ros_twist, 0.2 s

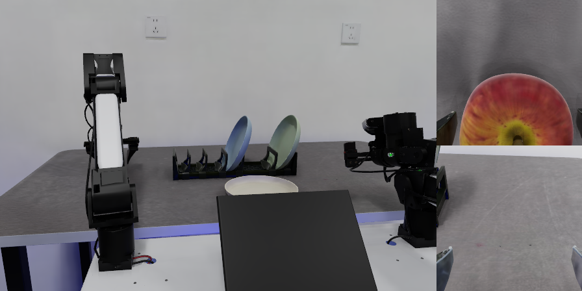R 238 -310 121, 96 -11 -24, -10 -99 6, 85. L 562 386 35, 39 6 -92, 16 -99 0, 84. Camera -563 201 346, 96 -14 -23, -15 -99 0

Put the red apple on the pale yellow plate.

right_twist: {linear: {x: 0.000, y: 0.000, z: 0.000}, angular: {x: 0.00, y: 0.00, z: 0.00}}
right_gripper: {position: 0.085}
left_twist: {linear: {x: 0.001, y: 0.002, z: -0.004}, angular: {x: -0.01, y: -0.02, z: 0.00}}
left_gripper: {position: 0.045}
